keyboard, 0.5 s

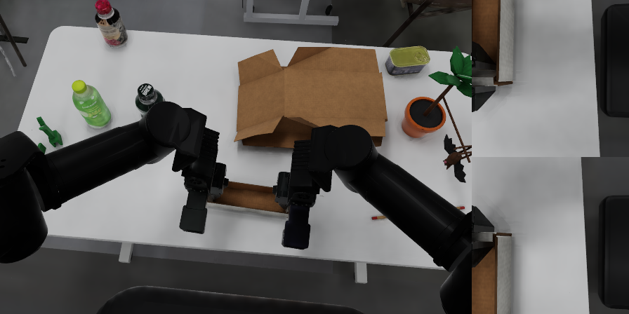R 123 870 256, -1 100 0, -99 -1 15, 9. L -62 870 284, 1 100 0, -99 1 15, 17. Camera 896, 0 92 39, 100 0 0

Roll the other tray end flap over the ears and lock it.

R> x7 L> a3 x16
